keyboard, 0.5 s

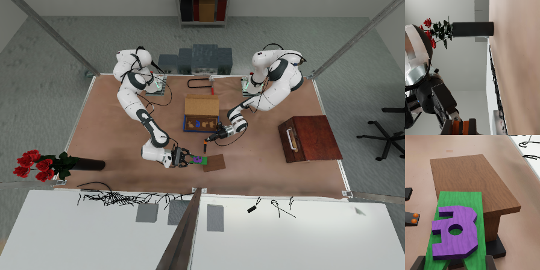R -93 918 104, 84 54 -8, -10 0 -100, 58. L 18 929 256, -93 0 -38, 0 100 0, 18. Camera 1063, -1 95 31, 100 1 0

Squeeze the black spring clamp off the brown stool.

R> a3 r6 w1 x40 L> d3 r14 w1 e1 l1 x18
